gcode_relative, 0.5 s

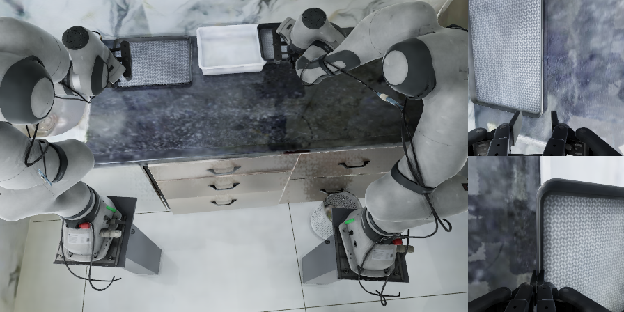R 644 -207 129, 40 3 -92, 91 12 40, 4. L 489 443 170, 40 6 -91, -90 -13 -41, 40. Camera -280 -11 1125, 44 1 -90, 5 -100 1

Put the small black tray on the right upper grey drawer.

T1 G91 G1 X35.3 Y-39.6 Z-2.9 A0.0 B0.0 C0.0 S0.4
T2 G91 G1 X0.0 Y0.0 Z0.0 A0.0 B0.0 C0.0 S40.3
